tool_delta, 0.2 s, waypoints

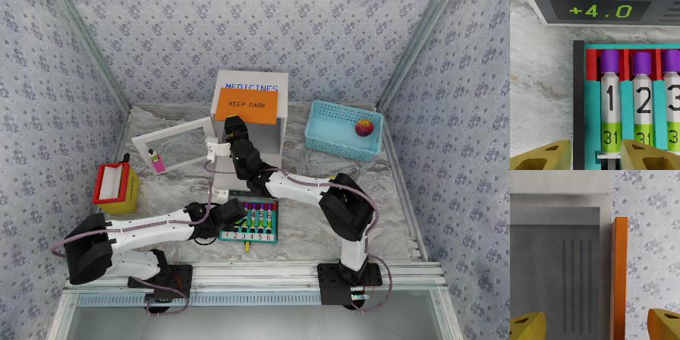R -73 696 570, -26 4 96, -3 -100 3, 55. L -111 889 341, 6 86 51, 100 -4 -5, 26. Camera 978, 0 86 50, 100 0 0

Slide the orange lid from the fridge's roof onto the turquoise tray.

R500512508495500503501 L496489501505501500501
